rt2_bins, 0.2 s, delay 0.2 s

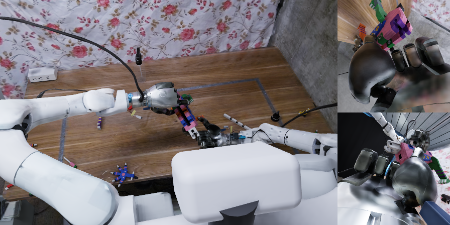R 413 -63 215, 18 57 80, 18 -82 54, 60, tips -5 -136 242, -4 -209 242, 9 -149 145, 31 -152 139, 49 -153 126. L 467 -15 265, 32 -47 -82, 15 -83 53, 42, tips -35 146 228, -35 200 226, -17 158 128, 3 162 122, 21 171 111. Camera -174 120 1060, 61 -9 -78, -15 -99 0

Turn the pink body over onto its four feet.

0 126 119 123 128 128 128 86 128 128 128 128 128 128 128 128 128 128 128 128 128 128 128 130 133 127 129 138 143 255 128 128 128 128 128 128 128 128 128 128 128 128 128 128 128
